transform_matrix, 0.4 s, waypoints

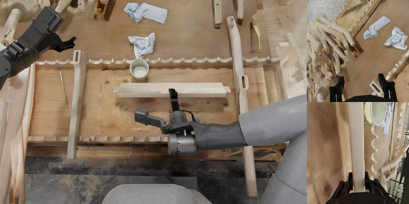R 414 -30 81, 79 10 -60, 61 0 79, 21. L 535 302 315, 81 -21 -54, -52 -68 -51, 72. Camera 164 -5 824, 28 6 -96, 2 -100 -5
right matrix: -0.084 0.607 0.790 0.414 0.995 0.004 0.102 -0.030 0.059 0.795 -0.604 0.081; gripper: 0.021
left matrix: 0.260 -0.523 0.812 0.535 -0.702 -0.680 -0.212 0.302 0.663 -0.515 -0.544 0.315; gripper: 0.072

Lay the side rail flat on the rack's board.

right matrix: -0.093 0.601 0.794 0.426 0.994 0.009 0.110 -0.031 0.058 0.800 -0.598 0.050; gripper: 0.000
left matrix: 0.259 -0.523 0.812 0.535 -0.702 -0.680 -0.213 0.302 0.663 -0.515 -0.543 0.315
